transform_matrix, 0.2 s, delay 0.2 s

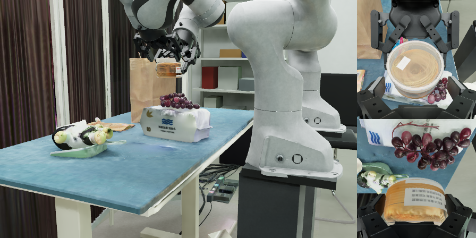R 376 94 226, -4 70 -71, -100 -5 0, 80. L 372 138 265, 4 -71 -70, -100 -6 0, 85. Camera -151 1079 279, 44 -88 -19, -89 -45 0
right matrix: 0.037 -0.999 -0.036 0.376 -0.710 -0.052 0.702 0.094 -0.703 -0.001 -0.711 0.226; gripper: 0.080
left matrix: 0.040 -0.998 0.038 0.372 -0.699 -0.055 -0.713 0.138 0.714 0.002 -0.700 0.265; gripper: 0.085

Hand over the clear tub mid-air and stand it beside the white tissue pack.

right matrix: 0.038 -0.999 -0.036 0.376 -0.711 -0.053 0.701 0.094 -0.702 -0.001 -0.712 0.227; gripper: 0.041
left matrix: 0.038 -0.998 0.039 0.373 -0.698 -0.055 -0.714 0.126 0.715 0.000 -0.699 0.251
